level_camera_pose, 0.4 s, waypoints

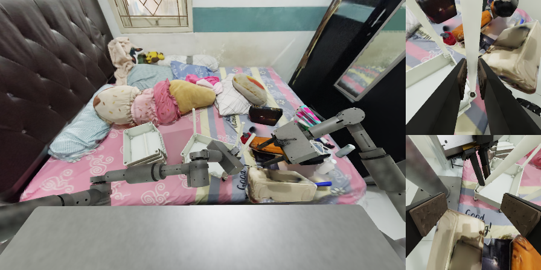R 266 481 306, -71 70 -4, -6 0 100, 77. L 164 545 331, 61 69 40, 54 1 -84, 14. Base. Head 0 49. Camera 774, 0 75 66, 100 0 0
R566620327429570496494500600077 L541636333561569540554501416014 B500500500 E500500

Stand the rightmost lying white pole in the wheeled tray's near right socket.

R566620327429570496494500600078 L538640331561569540554501416008
